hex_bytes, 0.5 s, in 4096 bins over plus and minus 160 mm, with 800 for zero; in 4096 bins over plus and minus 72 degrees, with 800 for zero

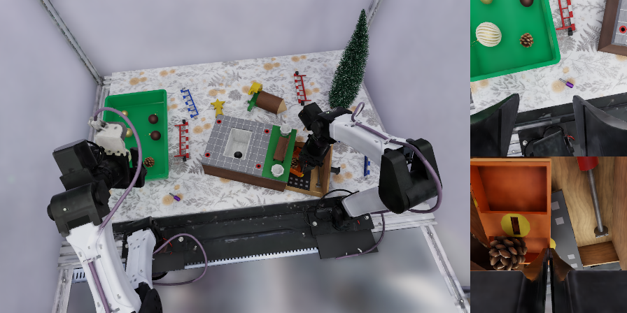R 221 821 373, 0 100 0, 84 1 -55, 3. L -290 630 290, 7 66 75, 100 -1 -8, 63. Camera 881, -2 89 46, 100 2 0

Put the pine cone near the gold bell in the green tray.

8198FC7ED8128136C0FFF8008008008008008003F8
